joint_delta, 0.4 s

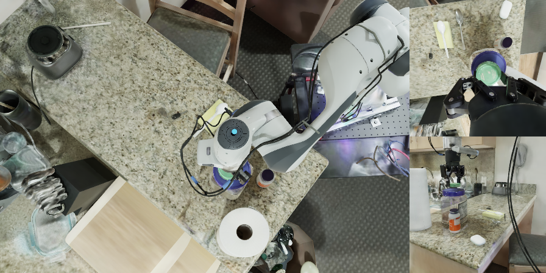R joints 28 10 4 -93 2 103 -9, 516 335 198, -3 2 -100, -64 76 4, 68. Camera 601 573 1401, -1 -27 -96, -100 4 0

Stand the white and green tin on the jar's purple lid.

R509481503462481529526460
